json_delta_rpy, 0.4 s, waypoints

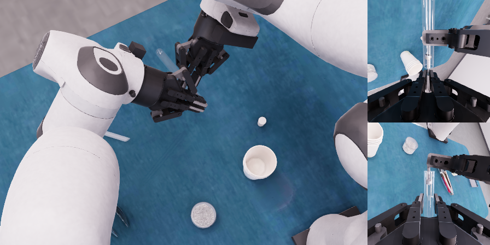R 450 -77 202, -39 61 -69, 19 79 58, 19. L 386 -64 234, -39 -68 -62, 35 -73 58, 5. Camera 128 83 1112, 25 -12 -96, -42 -91 0

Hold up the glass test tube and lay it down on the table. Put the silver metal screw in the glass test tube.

{"right": {"position": {"x": 0.5, "y": -0.1, "z": -0.4}, "rotation": {"roll": -0.1, "pitch": -0.1, "yaw": -0.1}, "grip": 0.00}, "left": {"position": {"x": 0.2, "y": -0.6, "z": 0.8}, "rotation": {"roll": -0.1, "pitch": 0.0, "yaw": -0.2}, "grip": 0.33}}
